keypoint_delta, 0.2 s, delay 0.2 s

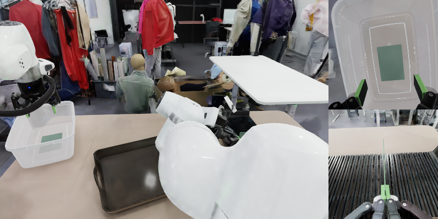R 282 469 641, 87 50 3, 4 -1 -100, 2. L -472 394 718, -9 97 22, 93 0 37, 87. Camera 533, 0 46 89, 100 0 0

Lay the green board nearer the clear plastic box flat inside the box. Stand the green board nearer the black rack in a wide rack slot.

R500500500500500495500500504 L501488499505499502496500499
